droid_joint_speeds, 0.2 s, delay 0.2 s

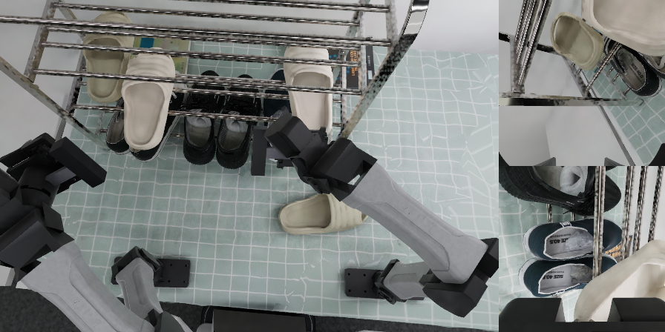R joints 52 94 94 -60 26 -46, 304 -80 244, 62 8 -78, 78 -1 62, 9. L joints 45 50 68 -53 28 87, 213 462 313, 84 19 -51, -38 -45 -80, 54. Camera 23 48 915, 30 1 -96, 5 -100 0

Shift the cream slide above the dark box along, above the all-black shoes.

[-0.01, 0.01, 0.01, 0.01, 0.00, -0.01, 1.00, 0.00, 0.00, 0.00, 0.00, 0.00, 0.00, 0.26]
